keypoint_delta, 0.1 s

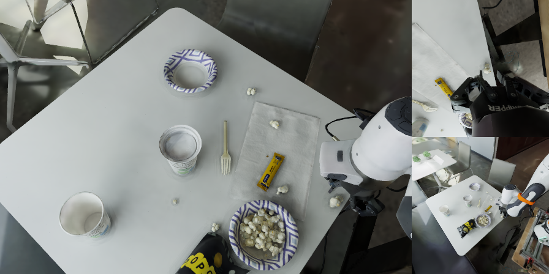R 309 718 214, 9 100 -2, 55 -7 -83, 47. Camera 765, 0 89 45, 100 -1 0

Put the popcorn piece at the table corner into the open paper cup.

R500528501499501505504500498
